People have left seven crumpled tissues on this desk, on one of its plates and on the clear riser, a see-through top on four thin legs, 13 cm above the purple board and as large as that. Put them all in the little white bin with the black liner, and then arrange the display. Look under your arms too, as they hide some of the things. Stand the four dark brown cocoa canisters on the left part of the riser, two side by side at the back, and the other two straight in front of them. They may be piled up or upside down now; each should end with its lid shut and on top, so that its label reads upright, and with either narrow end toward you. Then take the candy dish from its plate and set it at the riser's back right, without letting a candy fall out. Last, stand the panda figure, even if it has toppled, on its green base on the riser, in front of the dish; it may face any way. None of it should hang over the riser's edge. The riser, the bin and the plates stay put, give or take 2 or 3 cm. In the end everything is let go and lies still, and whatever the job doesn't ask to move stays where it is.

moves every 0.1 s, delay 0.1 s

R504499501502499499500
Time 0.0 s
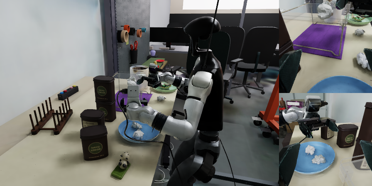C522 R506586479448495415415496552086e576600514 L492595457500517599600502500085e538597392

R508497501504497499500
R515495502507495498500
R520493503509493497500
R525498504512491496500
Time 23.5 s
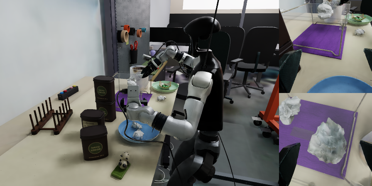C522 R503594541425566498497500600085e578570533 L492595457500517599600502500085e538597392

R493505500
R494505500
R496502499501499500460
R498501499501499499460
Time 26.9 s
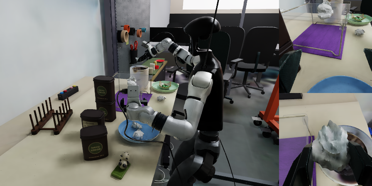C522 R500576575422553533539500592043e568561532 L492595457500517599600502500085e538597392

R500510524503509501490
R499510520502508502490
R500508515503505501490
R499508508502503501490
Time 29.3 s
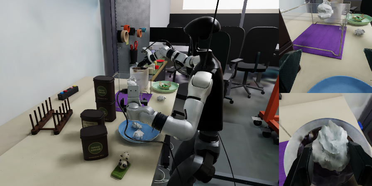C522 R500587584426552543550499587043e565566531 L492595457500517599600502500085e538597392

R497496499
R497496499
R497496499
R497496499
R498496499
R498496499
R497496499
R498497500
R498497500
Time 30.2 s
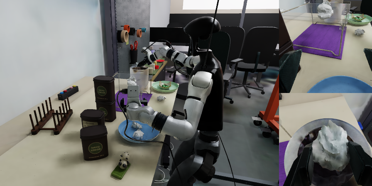C522 R500587584426552543550500587043e566566531 L492595457500517599600502500085e538597392

R498496500
R498496500
R497496499
R497496499502500501524
R498496499502500501524
R497496499502499501519
R497496499
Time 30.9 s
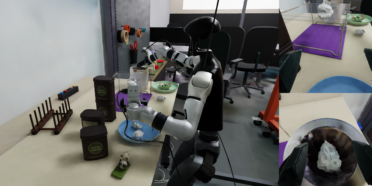C522 R500587584426552543550499586065e566566531 L492595457500517599600502500085e538597392

R498496500
R498496499
R498496499
R498489500
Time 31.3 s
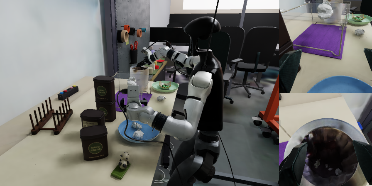C522 R500587584426551543550499587065e566566531 L492595457500517599600502500085e538597392

R498483500
R501476499501499499521
R504474497502498498521
R509477489501494498511
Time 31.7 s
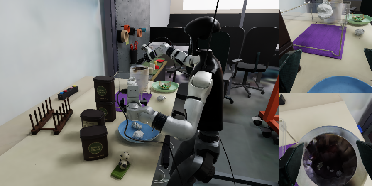C522 R500580583425551542549500587084e566563532 L492595457500517599600502500085e538597392

R511481481501489498500
R512484469501484499500
R512487461500482499500
R507490466500485500500
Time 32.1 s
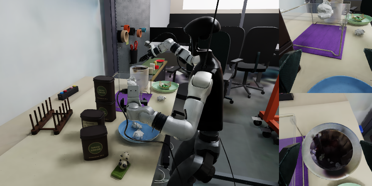C522 R506576576422554532536498593085e573561533 L492595457500517599600502500085e538597392

R503491464500486500500
R504495462500487500500
R506496459501487499500
R503496457501488500500
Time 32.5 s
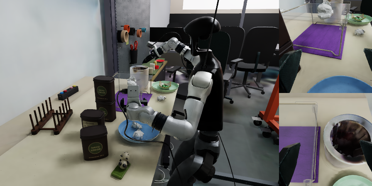C522 R508577563420557518521499598085e580562534 L492595457500517599600502500085e538597392

R501497457501489500500
R500499458500489499500
R496502458500489499500
R494506459500490497500
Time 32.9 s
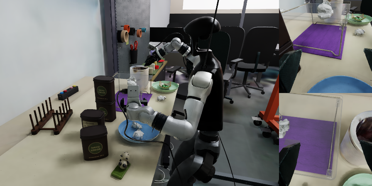C522 R508577548419558508508498600085e582565534 L492595457500517599600502500085e538597392

R493508461500491497500
R490508467500492496500
R488509472500493496500e489496500
R488510478501494496500e491492500
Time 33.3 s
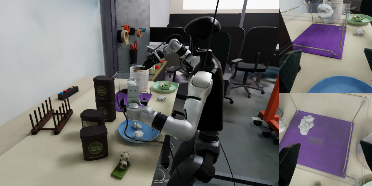C522 R505580536421561500498498600085e579567534 L492595457500517599600502500085e538597392

R492510485500496496500
R492507488499497498500
R493505489499498498500
R493505491500498498500
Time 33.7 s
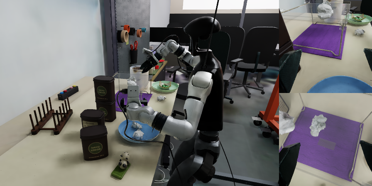C522 R502583530423564495492498600085e576565533 L492595457500517599600502500085e538597392

R494503492e497493500
R495503494500499499500e499492500
R496502496
R495502495499499499500
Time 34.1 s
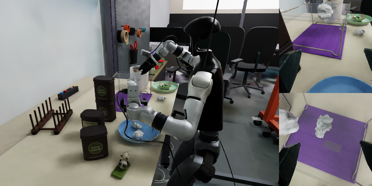C522 R501584528425566494490498599085e574564533 L492595457500517599600502500085e538597392

R494500495
R494501494499499499500
R497501497
R498500500e501496500
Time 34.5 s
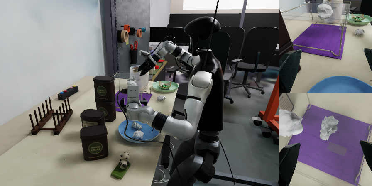C522 R499585525426567492488498599085e572564533 L492595457500517599600502500085e538597392

R498498501
R498497501
R498498500
R498497500
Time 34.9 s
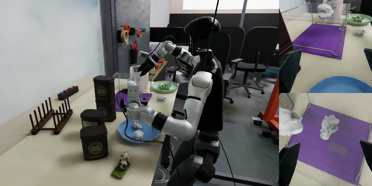C522 R499585525426567492488498599085e572564533 L492595457500517599600502500085e538597392

R498497501
R498498501
R498498501
R498497501
R498497501
R498497501
R498497501
R498497501
R499498501
hold
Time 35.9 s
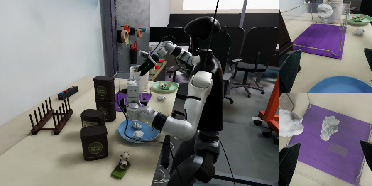C522 R499585525426567492488499599085e572564533 L492595457500517599600502500085e538597392

hold
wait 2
R496503501
R491507500
R485514499
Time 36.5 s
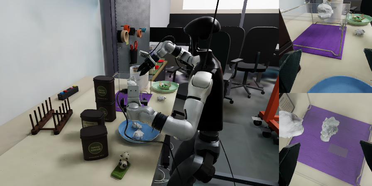C522 R498585525426567492488499599085e572564533 L492595457500517599600502500085e538597392

R482516498
R486512500
R488510501
R489509500
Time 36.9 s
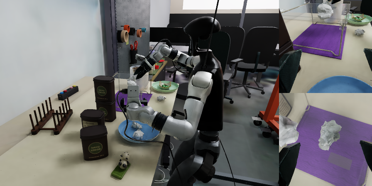C522 R493590525426567492489500599085e568567532 L492595457500517599600502500085e538597392

R489508498
R493504500
R494503499
R493503499
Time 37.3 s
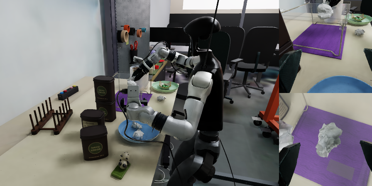C522 R490593525426567493489499599085e566568531 L492595457500517599600502500085e538597392

R493504498
R493504498
R493504498
R494503498
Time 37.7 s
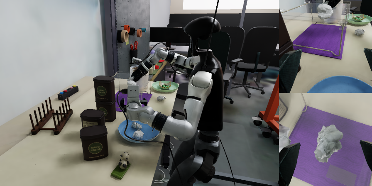C522 R488595525426567493489499599085e564569531 L492595457500517599600502500085e538597392

R497501499501499501460
R499501498501499500460
R500501498500499500460
R500501498500499499460
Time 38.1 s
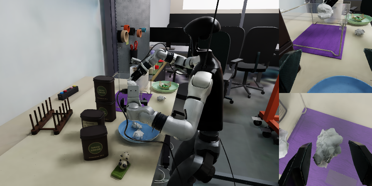C522 R487595525425566493490499599039e564569530 L492595457500517599600502500085e538597392

R500501498500499499462
R500501499501499499472
R500501498501499500472
R500501498501499500472
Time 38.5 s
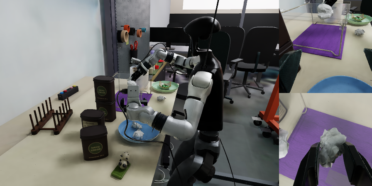C522 R487595525425566492489499599029e564569530 L492595457500517599600502500085e538597392

R500501498
R501501498
R501501498
hold
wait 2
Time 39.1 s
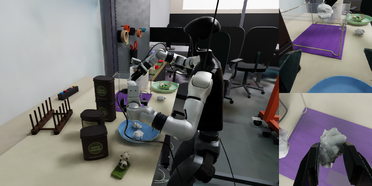C522 R487595525425566492489499599029e564569530 L492595457500517599600502500085e538597392

hold
R500493499
R500486500
R500476503500501500490
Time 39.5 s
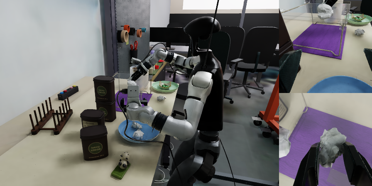C522 R487594524426567492488498599029e564567530 L492595457500517599600502500085e538597392

R500469506499502501490
R503470518499505503490
R505474529500507505490
R506479536500509506490
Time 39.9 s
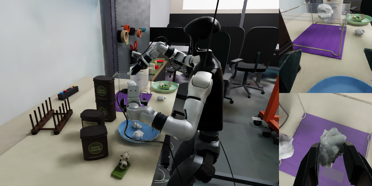C522 R489584530425565496493498600029e564563531 L492595457500517599600502500085e538597392

R504482538501510507490
R504484540501511508490
R502490527501507505490
R502492528500508505490
